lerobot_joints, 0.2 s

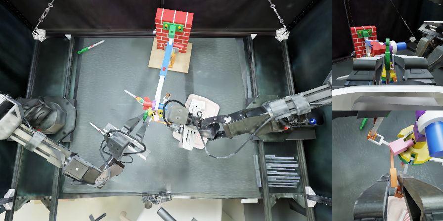R joints 16 -8 27 -40 35 57, -52 -28 215, 17 70 -69, 97 -24 0, 8. L joints -36 10 18 83 89 -120, -40 48 266, 82 -56 -11, -56 -83 2, 7. Camera -165 -10 877, 23 -1 -97, -1 -100 1
{"right_j1.pos": 16.1, "right_j2.pos": -8.0, "right_j3.pos": 26.6, "right_j4.pos": -39.9, "right_j5.pos": 35.2, "right_j6.pos": 56.9, "right_grip.pos": 12, "left_j1.pos": -36.4, "left_j2.pos": 10.3, "left_j3.pos": 18.1, "left_j4.pos": 83.2, "left_j5.pos": 88.6, "left_j6.pos": -120.5, "left_grip.pos": 12}

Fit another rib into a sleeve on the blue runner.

{"right_j1.pos": 16.1, "right_j2.pos": -8.0, "right_j3.pos": 26.6, "right_j4.pos": -39.9, "right_j5.pos": 35.2, "right_j6.pos": 56.9, "right_grip.pos": 0, "left_j1.pos": -36.9, "left_j2.pos": 11.7, "left_j3.pos": 18.3, "left_j4.pos": 82.7, "left_j5.pos": 89.3, "left_j6.pos": -121.5, "left_grip.pos": 0}
